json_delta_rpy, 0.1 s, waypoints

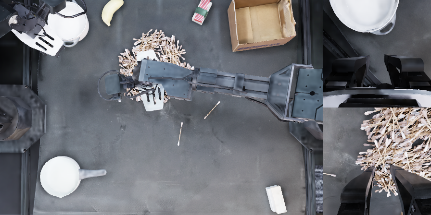R 92 33 67, 0 -1 -100, 99 14 0, 21. L 198 329 99, -1 1 -100, -57 -82 0, 25. Camera -9 7 858, 5 1 -100, 0 -100 -1

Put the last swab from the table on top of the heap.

{"right": {"position": {"x": -58.6, "y": -27.2, "z": 0.6}, "rotation": {"roll": -0.1, "pitch": 0.1, "yaw": 28.5}, "grip": 0.35}, "left": {"position": {"x": -0.1, "y": -0.4, "z": -0.4}, "rotation": {"roll": 0.2, "pitch": 0.0, "yaw": 0.5}}}
